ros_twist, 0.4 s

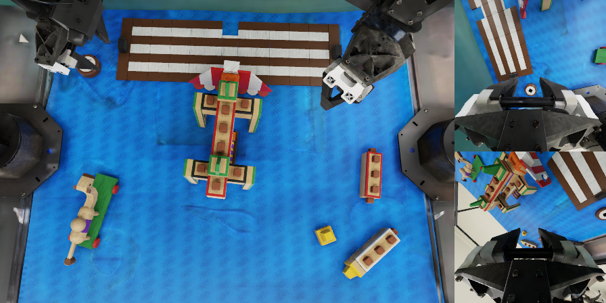R 47 -156 235, -24 26 -93, 68 -64 -36, 45. L 178 265 112, -2 -33 -94, -95 29 -8, 50. Camera -138 9 678, 20 0 -98, 1 -100 0

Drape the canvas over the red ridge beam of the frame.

right_twist: {linear: {x: 0.048, y: -0.061, z: -0.028}, angular: {x: 0.24, y: -0.20, z: 0.25}}
right_gripper: {position: 0.046}
left_twist: {linear: {x: 0.101, y: 0.015, z: -0.050}, angular: {x: -0.03, y: 0.18, z: 0.39}}
left_gripper: {position: 0.050}
